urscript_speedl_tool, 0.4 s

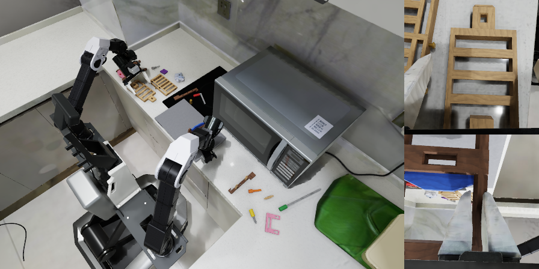R -49 891 526, -35 77 53, -83 1 -56, 14. L -331 946 887, 58 64 -50, -66 1 -75, 100. Camera 989, 0 85 53, 100 0 0

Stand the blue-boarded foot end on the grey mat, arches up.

speedl(in_tool([0.000, -0.001, 0.002, 0.00, 0.00, 0.00]), a=5) # right
rq_move(255) # right
speedl(in_tool([0.000, 0.000, 0.000, -0.01, 0.00, 0.00]), a=5) # left
rq_move(0) # left
